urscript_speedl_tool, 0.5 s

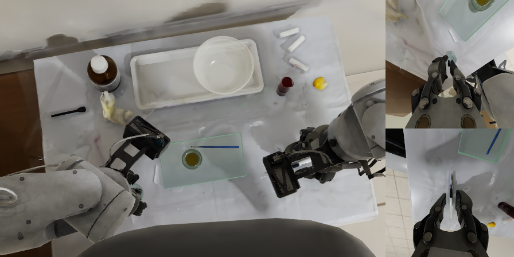R 187 974 143, -36 92 -13, -35 0 93, 22. L -108 945 91, 10 99 14, 81 0 -59, 3. Camera 997, 0 98 21, 100 0 0

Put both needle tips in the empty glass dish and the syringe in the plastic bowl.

speedl(in_tool([0.001, 0.001, 0.013, 0.00, -0.01, 0.00]), a=5) # right
rq_move(255) # right
speedl(in_tool([0.000, 0.000, 0.007, -0.01, 0.00, 0.01]), a=5) # left
rq_move(216) # left
